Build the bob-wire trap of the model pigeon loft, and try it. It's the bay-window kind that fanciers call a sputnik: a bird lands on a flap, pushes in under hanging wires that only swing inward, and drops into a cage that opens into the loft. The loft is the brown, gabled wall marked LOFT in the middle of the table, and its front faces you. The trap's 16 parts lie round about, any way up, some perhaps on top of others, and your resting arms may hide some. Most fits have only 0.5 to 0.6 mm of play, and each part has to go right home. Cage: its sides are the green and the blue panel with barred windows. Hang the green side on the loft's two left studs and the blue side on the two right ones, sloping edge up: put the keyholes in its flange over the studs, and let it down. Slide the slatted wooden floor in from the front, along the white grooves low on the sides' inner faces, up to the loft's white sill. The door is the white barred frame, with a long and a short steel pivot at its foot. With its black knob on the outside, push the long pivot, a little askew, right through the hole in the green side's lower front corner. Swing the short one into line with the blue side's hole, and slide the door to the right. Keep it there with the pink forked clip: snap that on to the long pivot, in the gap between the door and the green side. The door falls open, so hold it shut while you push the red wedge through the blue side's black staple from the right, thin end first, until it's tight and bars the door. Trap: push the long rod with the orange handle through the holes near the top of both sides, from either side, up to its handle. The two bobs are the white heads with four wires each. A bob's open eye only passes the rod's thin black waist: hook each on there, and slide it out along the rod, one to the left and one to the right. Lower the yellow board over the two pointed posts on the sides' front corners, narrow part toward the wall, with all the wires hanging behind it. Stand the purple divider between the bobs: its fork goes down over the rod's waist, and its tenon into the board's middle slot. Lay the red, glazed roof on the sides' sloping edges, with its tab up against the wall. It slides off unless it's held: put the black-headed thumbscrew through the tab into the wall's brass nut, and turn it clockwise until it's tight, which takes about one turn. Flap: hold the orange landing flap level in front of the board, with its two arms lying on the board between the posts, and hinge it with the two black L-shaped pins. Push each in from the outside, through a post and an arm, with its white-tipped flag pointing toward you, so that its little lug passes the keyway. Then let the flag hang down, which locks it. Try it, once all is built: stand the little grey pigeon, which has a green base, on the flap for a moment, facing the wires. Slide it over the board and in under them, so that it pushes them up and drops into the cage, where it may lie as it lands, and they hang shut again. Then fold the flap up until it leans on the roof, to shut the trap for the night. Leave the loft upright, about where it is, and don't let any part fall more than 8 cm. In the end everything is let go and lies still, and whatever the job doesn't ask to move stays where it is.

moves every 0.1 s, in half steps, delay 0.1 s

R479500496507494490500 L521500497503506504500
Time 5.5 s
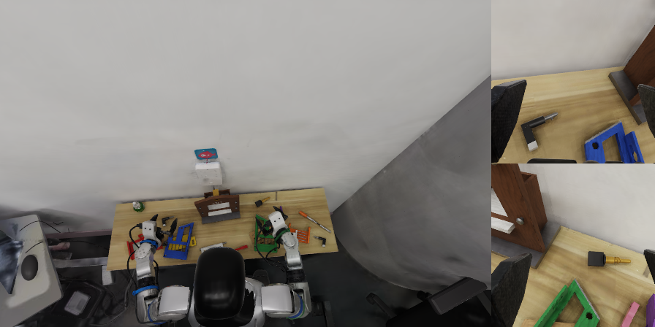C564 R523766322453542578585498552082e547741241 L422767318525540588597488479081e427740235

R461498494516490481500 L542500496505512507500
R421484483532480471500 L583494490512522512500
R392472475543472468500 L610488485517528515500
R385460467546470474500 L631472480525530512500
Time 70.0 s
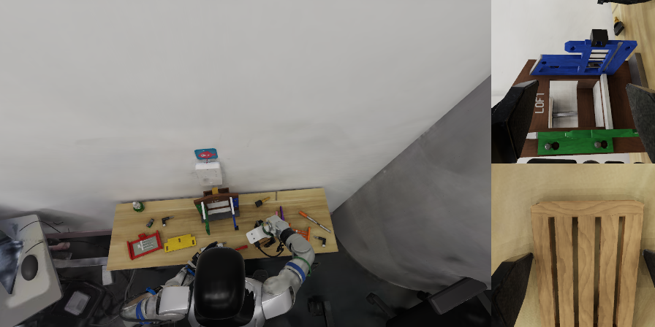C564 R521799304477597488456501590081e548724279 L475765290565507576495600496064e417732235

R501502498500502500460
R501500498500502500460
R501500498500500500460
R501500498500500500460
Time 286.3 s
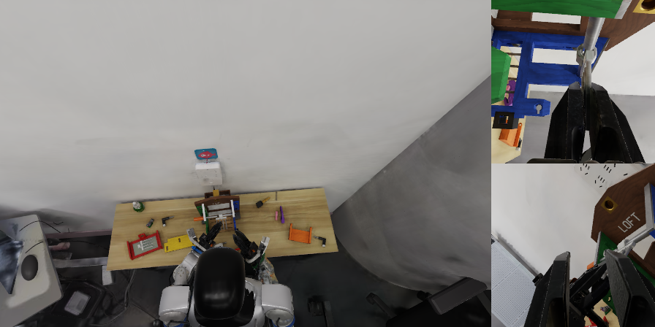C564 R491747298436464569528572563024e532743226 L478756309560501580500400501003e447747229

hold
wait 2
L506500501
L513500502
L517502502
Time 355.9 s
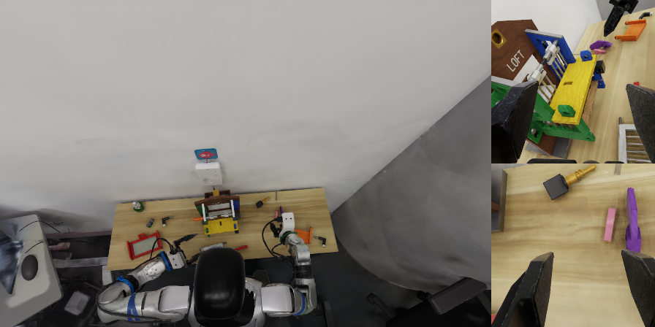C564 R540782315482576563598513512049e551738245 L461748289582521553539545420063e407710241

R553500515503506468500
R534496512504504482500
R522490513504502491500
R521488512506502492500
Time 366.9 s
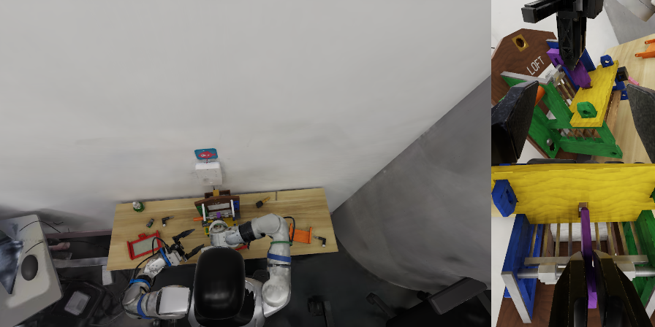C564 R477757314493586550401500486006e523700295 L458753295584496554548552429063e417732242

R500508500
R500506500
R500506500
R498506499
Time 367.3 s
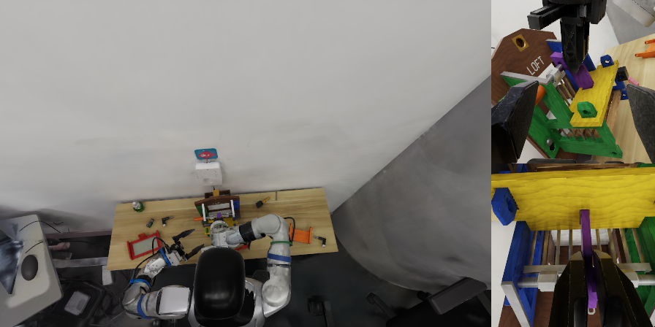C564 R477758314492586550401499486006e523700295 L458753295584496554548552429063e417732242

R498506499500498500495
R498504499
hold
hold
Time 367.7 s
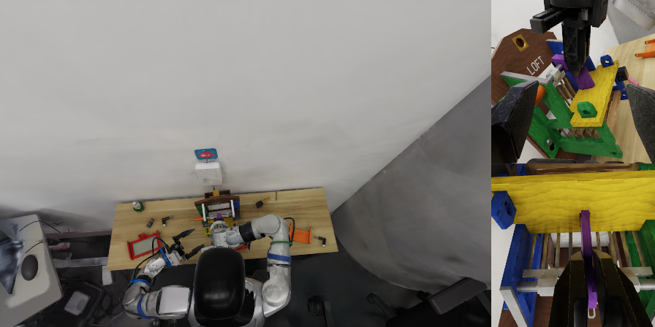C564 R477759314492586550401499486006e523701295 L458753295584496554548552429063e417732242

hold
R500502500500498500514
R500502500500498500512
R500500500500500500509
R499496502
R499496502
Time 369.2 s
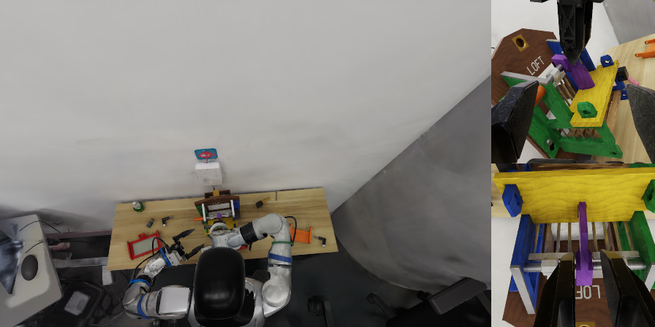C564 R477754311491586551401499485017e524698295 L458753295584496554548552429063e417732242

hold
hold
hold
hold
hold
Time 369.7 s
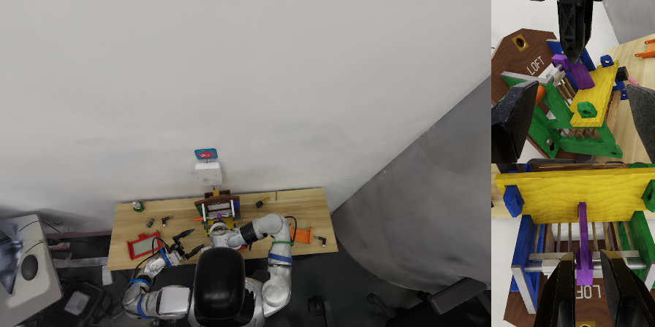C564 R477754311491586550401499485017e524698295 L458753295584496554548552429063e417732242

hold
R505490494490508506500
R511480487479516510500
R518464482464532522500
R516458477453540532500
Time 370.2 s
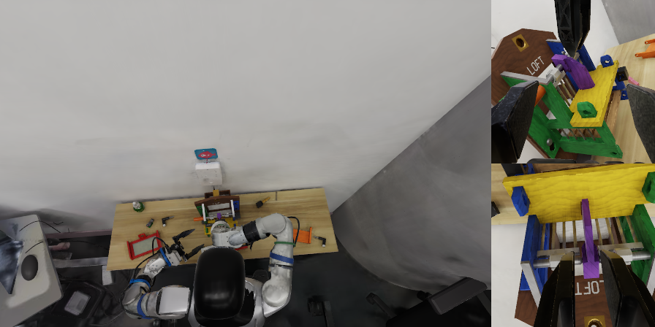C564 R480749310490591540401489500017e530697294 L458753295584496554548552429063e417732242

R513454473443546543500
R509452473440548548500
R503448472446538551500
R504446475451532549500e563500473
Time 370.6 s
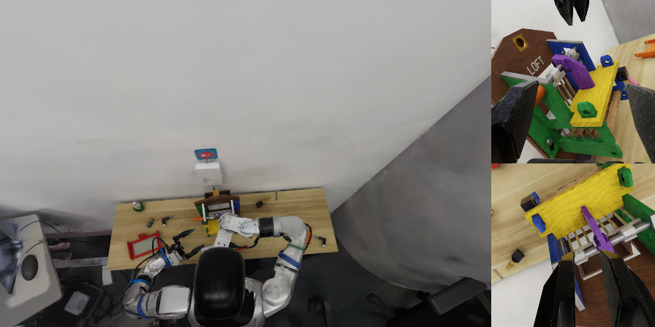C564 R484741307473595514411470535017e541697291 L458753295584496554548552429063e417732242

R501452476464520540500e550498476
R501460476472512533500
R498480481486506520500
R495490488493500510500
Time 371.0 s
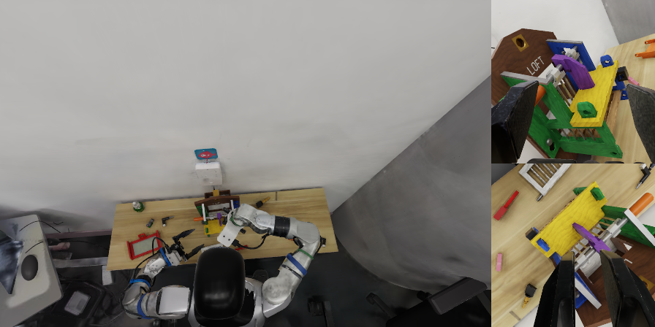C564 R486736305459591504420462547017e547697288 L458753295584496554548552429063e417732242

R494498495
hold
hold
hold
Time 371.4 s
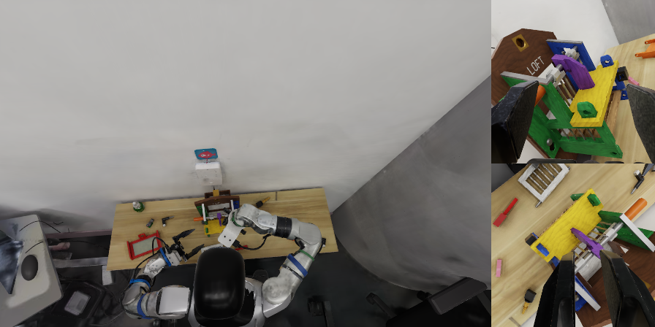C564 R485735304458591503420462547017e548697287 L458753295584496554548552429063e417732242

hold
hold
hold
L509506496502510510486
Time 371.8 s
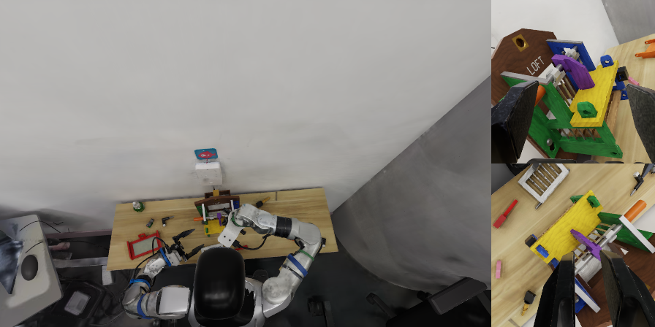C564 R485735304458591502420462547017e548697287 L458753295584496554548552429063e416732243

L516512490503522521486
L528526480508544542491
L531536473513556555500
L529548463515566563500
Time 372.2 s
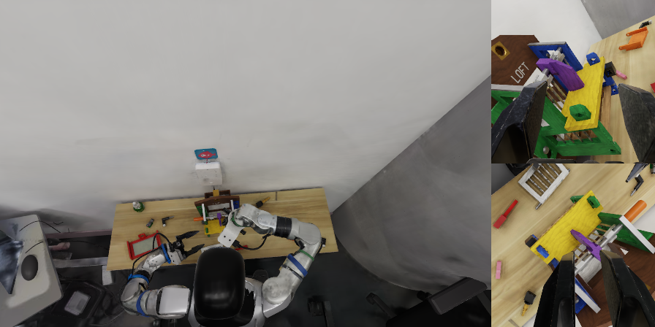C564 R485735304458591502420462547017e548697287 L463756293594514531515565425050e415730248

L523554458517568564500
L515556456519570565500
L509556455522572564500
L504552460526574560500
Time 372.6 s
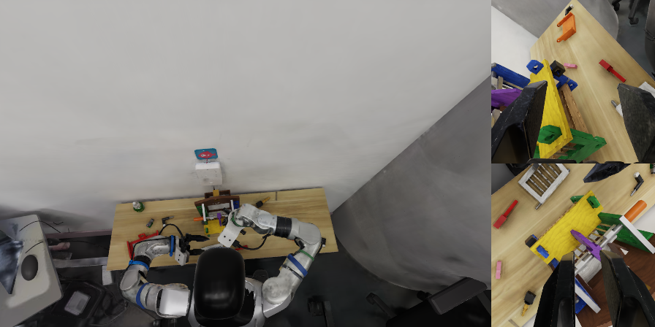C564 R485735304458591502420462547017e548697287 L466763287590544499466570437050e415727255

L502548465530574557500
L501546467532576552500
L500542469536578549500
L500536478539580544500
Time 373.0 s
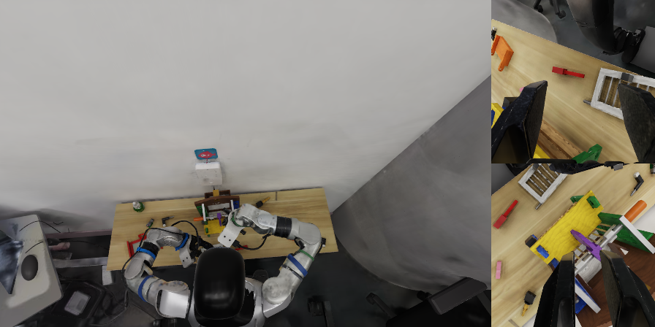C564 R485735304458591502420462547017e548697287 L468770281565571475424561476050e418727264

L499532479540582540500
L499528484542582537500
L496526489543582535500
L497522496545582531500
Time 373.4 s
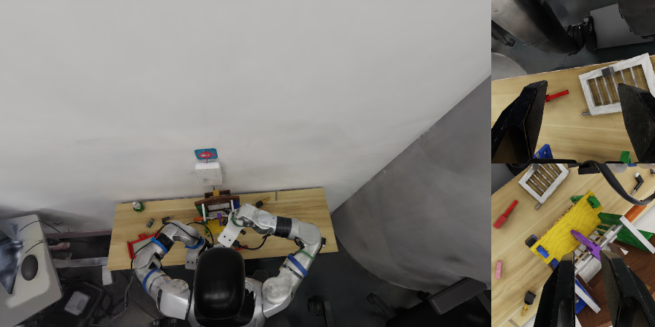C564 R485735304458591502420462547017e548697287 L469775278534589470415542530050e424728271

L497520501547584528500
L499516502546584525500
L499512506547586521500
L501510507545580518500e534486535
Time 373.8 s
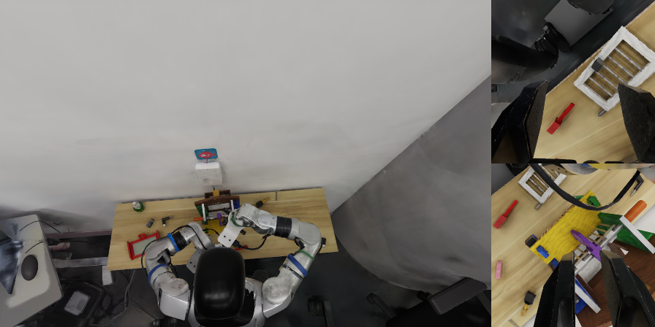C564 R485735304458591502420462547017e548697287 L470778277507599487443514581050e431728277

L501510507541574516500e531484531
L501508507532558512500
L502508501522544509500
L499502506515524505500
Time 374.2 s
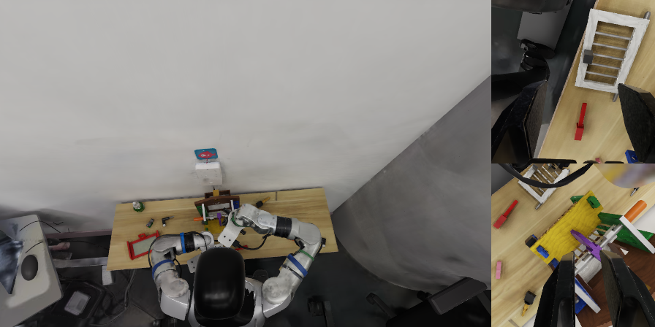C564 R485735304458591502420462547017e548697287 L470779277499600503471497596050e435727281

L501498507508512502500e506490510
L500498509504504500500e502488510
L500498509
L502500505
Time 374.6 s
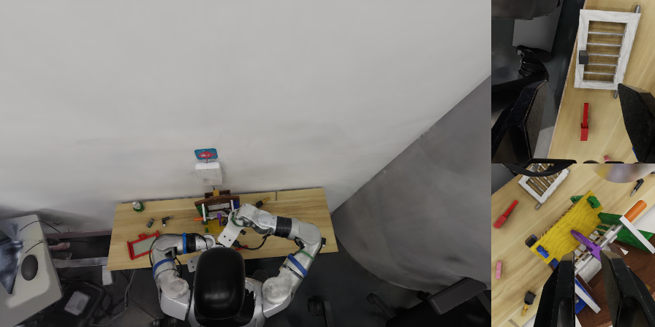C564 R485735304458591502420462547017e548697287 L469779277499600504475495597050e436727282

L501500507
L502498505
L503498504
hold
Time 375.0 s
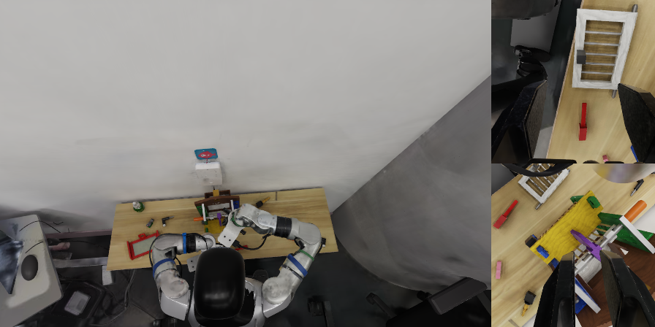C564 R485735304458591502420462547017e548697287 L470779278499600506475494597050e436726282

hold
hold
hold
L500520500500500500478
L499536502499500502478
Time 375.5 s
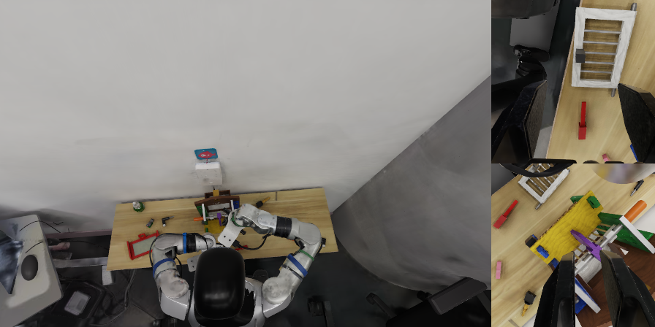C564 R485735304458591502420462547017e548697287 L470780277499600505475495597042e436727281

L498532508504498502487
L496526513e504498502
L496526509e501492507
L495528506
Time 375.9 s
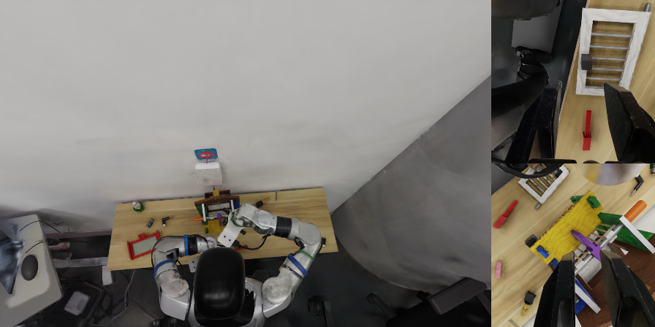C564 R485735304458591502420462547017e548697287 L470785278498600506475494597029e437729280

L497524501
L496518503
L496516503e504492509
L496518503e505488512
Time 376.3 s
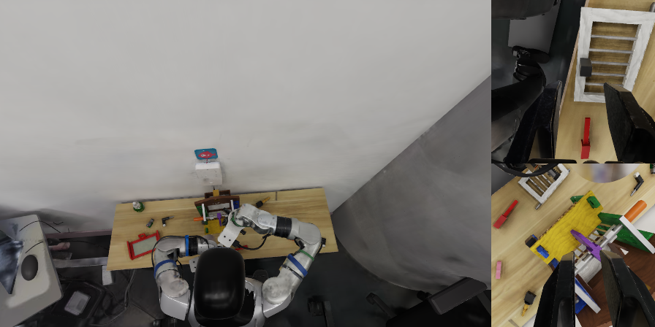C564 R485735304458591502420462547017e548697287 L470788278499600506475494597029e437729281

L496520503
L496520500
L496510503
L496506503
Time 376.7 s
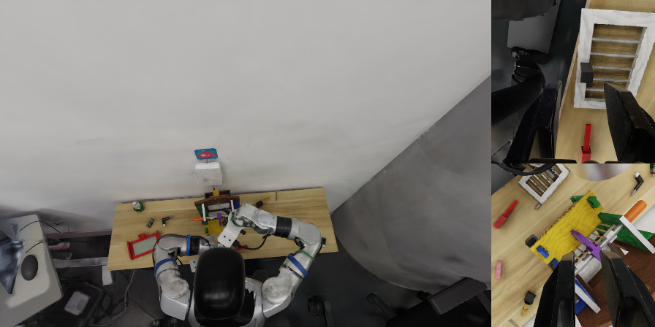C564 R485735304458591502420462547017e548697287 L470791278499600506474494596029e437728281

L497504501
L497502501
L497502501
hold
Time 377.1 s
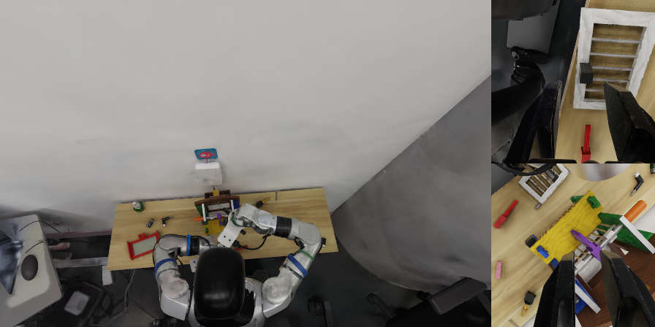C564 R485735304458591502420462547017e548697287 L470791278499600506474494596029e438728281

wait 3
L497506501
L497510501
L499516502
L499518502
L501516503
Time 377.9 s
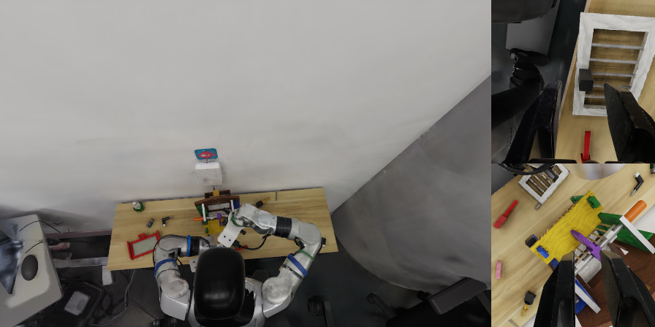C564 R485735304458591502420462547017e548697287 L469794279498600506474494596029e438729281

L499514502
L501516503
L499516502
L501510503
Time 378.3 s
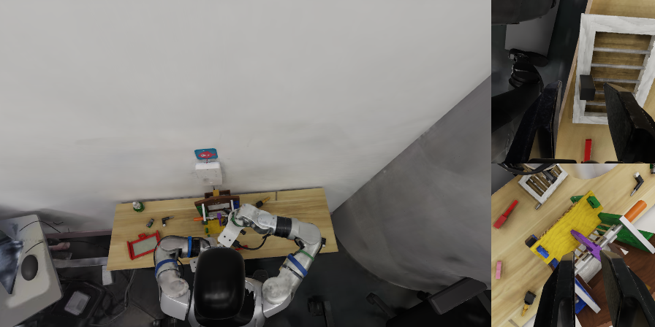C564 R485735304458591502420462547017e548697287 L469796279498600506474494596029e438729281

L500504500e505494507
Le505494507
hold
L500500496
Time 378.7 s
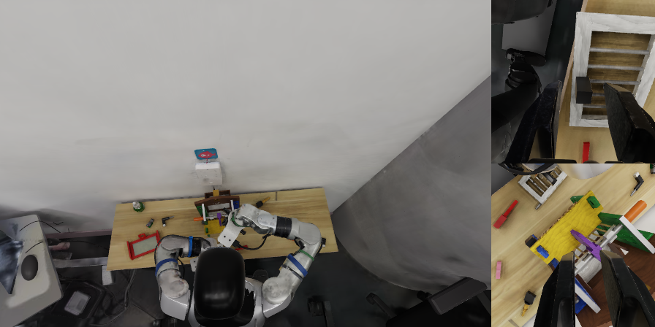C564 R485735304458591502420462547017e548697287 L469797279498600507475493596029e439729281

hold
hold
hold
hold
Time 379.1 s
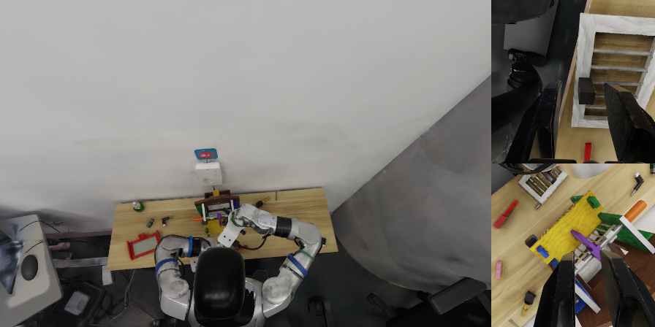C564 R485735304458591502420462547017e548697287 L469796279498600507474493596029e439729281

L500500500500502500471
L500500500500502500471
L500500500500500500484
L502500501502500501491
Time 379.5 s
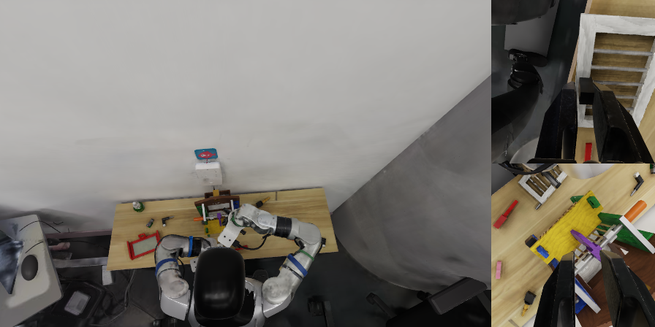C564 R485735304458591502420462547017e548697287 L469796279498600506475493597010e439729281

L502500501502500501491
L500500500500500500491
hold
hold
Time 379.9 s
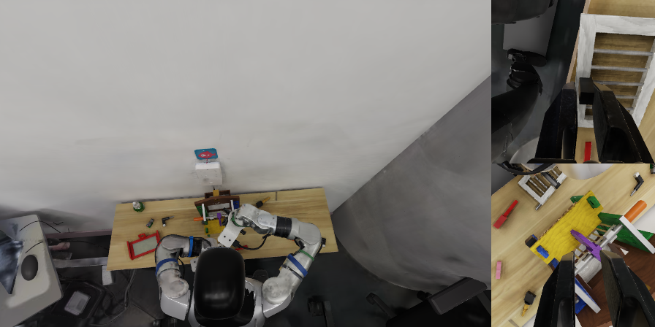C564 R485735304458591502420462547017e548697287 L469796279498600507475493596010e439729281

hold
hold
L500476500
L500454500
L493452492494488499491
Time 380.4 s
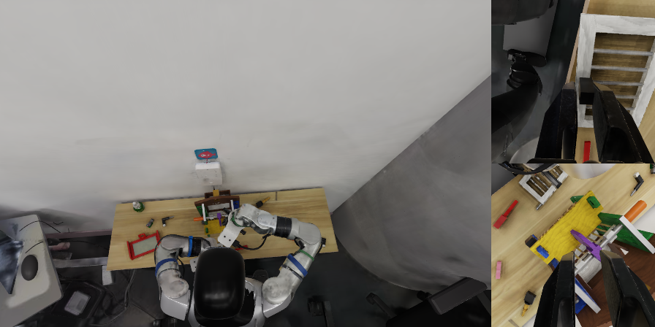C564 R485735304458591502420462547017e548697287 L468792279498600507474493596010e436728281

L487466487490476497491
L470480474481450493491
L463488466476428490491
L462486472474414489491
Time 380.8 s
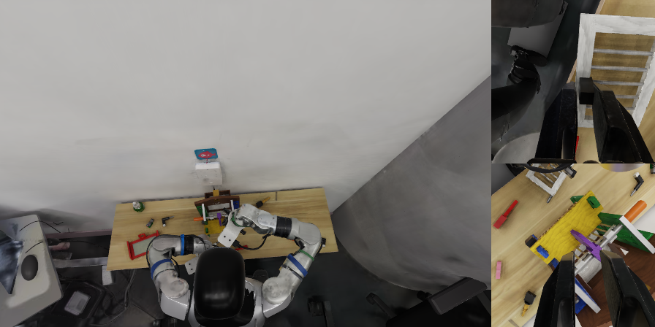C564 R485735304458591502420462547017e548697287 L462789275498600497451501587010e430725279

L476482477478410487491
L482478487479406488491
L481476493483404489491
L486474506487404491491
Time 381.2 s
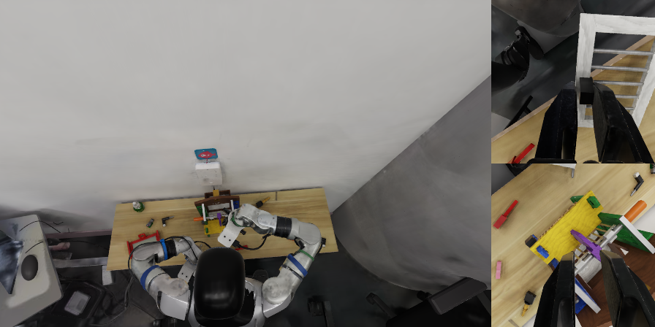C564 R485735304458591502420462547017e548697287 L456787272507599486412513546010e419721271

L486472515488404492491
L488470523491404491491
L485470530493402492491
L480470539495400493491
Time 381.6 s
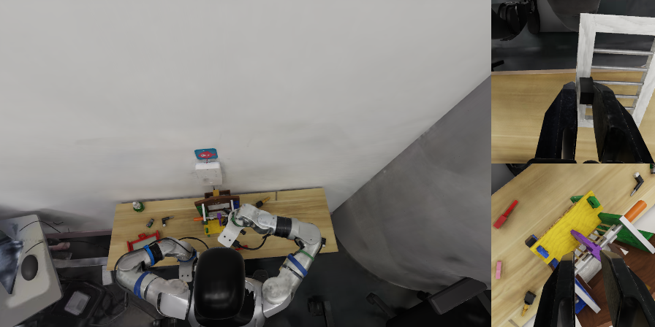C564 R485735304458591502420462547017e548697287 L452782275518598487402516490010e412715263

L479472547496400494491
L472474551496402494491
L466474555497400496491
L462476555497400496491
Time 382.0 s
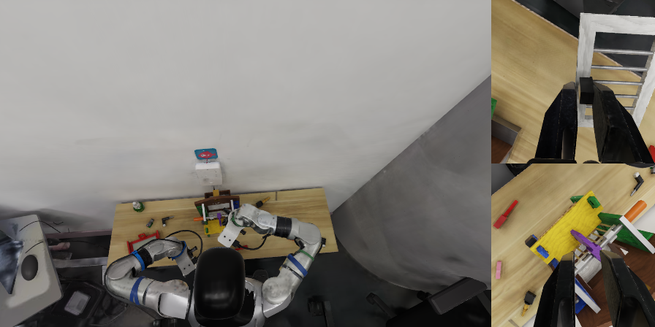C564 R485735304458591502420462547017e548697287 L446778282525597497424517437010e409710258

L455478558499400497491e492482476
L452482556498400495491e495488479
L448482559500400496491
L441480565501398498491
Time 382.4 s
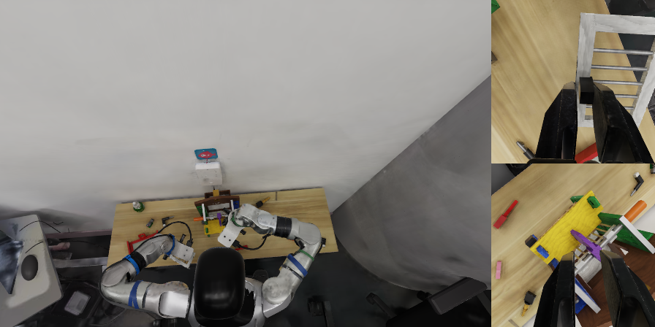C564 R485735304458591502420462547017e548697287 L438776292525596511479516403010e407707254

L439486555499398497491
L438494548497398496491
L440498544497400496491
L446502540496400496491
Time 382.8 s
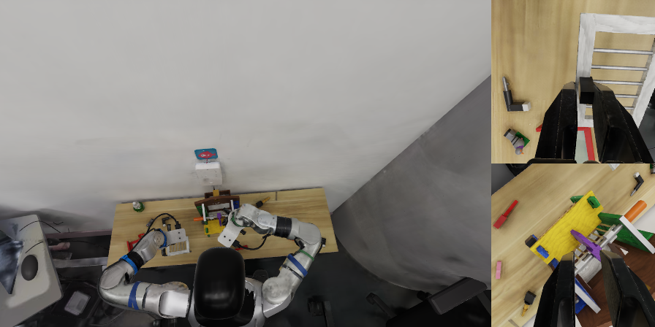C564 R485735304458591502420462547017e548697287 L430775299518596521530515406010e407707254

L454506533492400494491
L466512532490400493491
L477518529487400489491
L496524527483402489491
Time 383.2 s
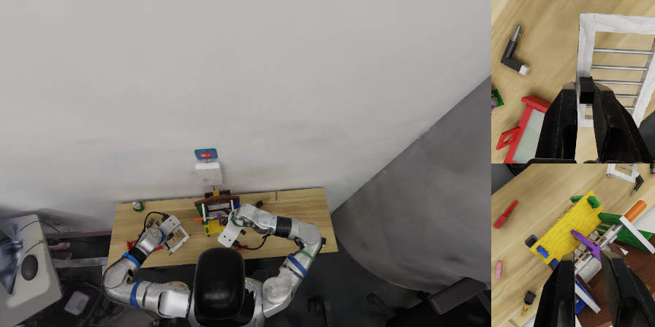C564 R485735304458591502420462547017e548697287 L426778304511597524578507438010e410715257

L502526523479402489491e545582536
L518532509470412492491e558582540
L527538495466422492491
L526532484467444495491
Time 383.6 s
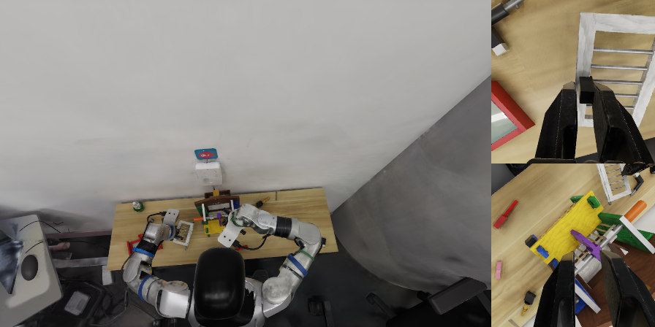C564 R485735304458591502420462547017e548697287 L432787307506599511599495490010e419728264

L517526479470460496491
L504512487482478500491
L504504496492490498491
L499496502e492490503
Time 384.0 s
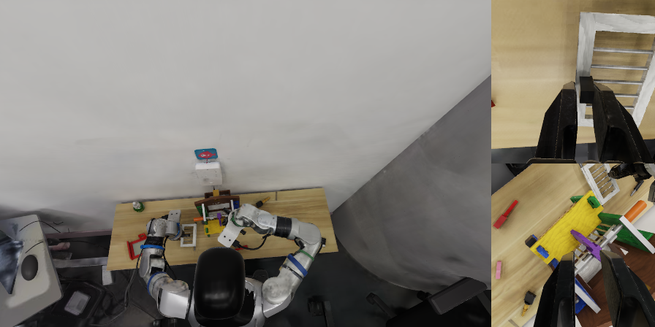C564 R485735304458591502420462547017e548697287 L433790304506600501600494504010e425733267

L503494504e490490502
L500496504
L504498502
L500496504
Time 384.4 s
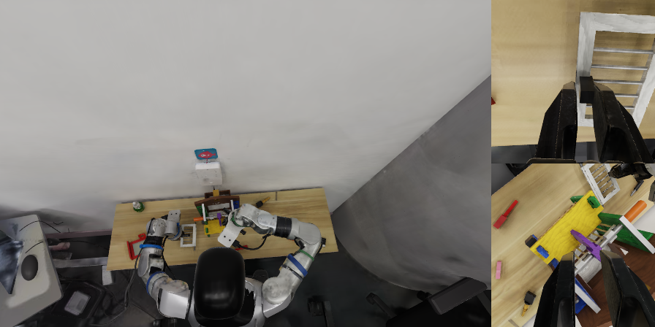C564 R485735304458591502420462547017e548697287 L434789304506600501600494504010e424732267

L496498503
hold
hold
hold
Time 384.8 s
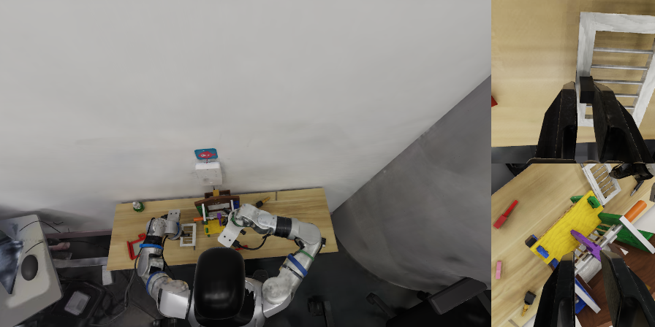C564 R485735304458591502420462547017e548697287 L433789304506600501600494504010e424732267

hold
L500512500
L500520500
L496526500
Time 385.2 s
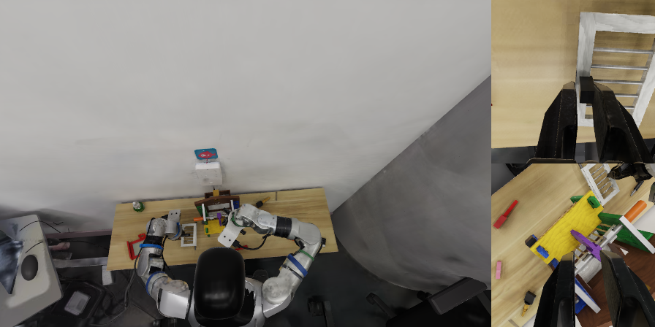C564 R485735304458591502420462547017e548697287 L434790304508600501600492504010e424732267

L496518500
L497516501
L500516500499502502491e498492508
L499518502e500492509
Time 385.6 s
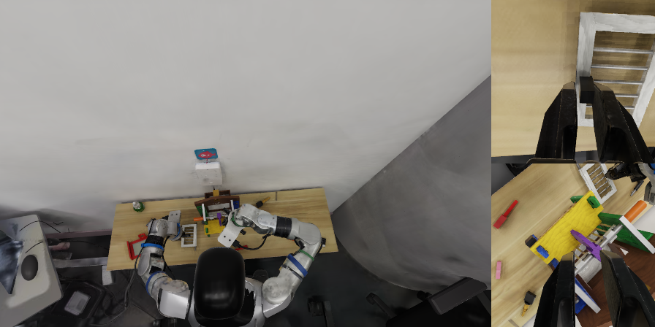C564 R485735304458591502420462547017e548697287 L433794305506600501600494504010e424731268

L499520497
L502520496
L500514500
L497508501
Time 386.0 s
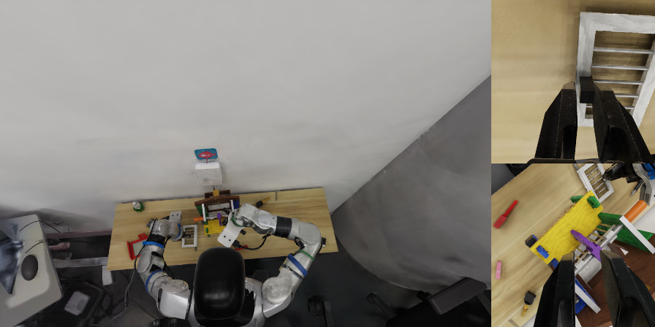C564 R485735304458591502420462547017e548697287 L434796304507600500600493504010e424731268

hold
hold
hold
L498502499499502502520
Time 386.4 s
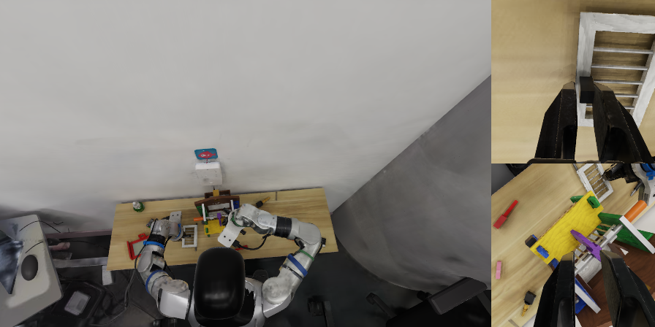C564 R485735304458591502420462547017e548697287 L434796304507600500600493504011e424731269

L498502499499502502520
L498500499499500502515
hold
hold
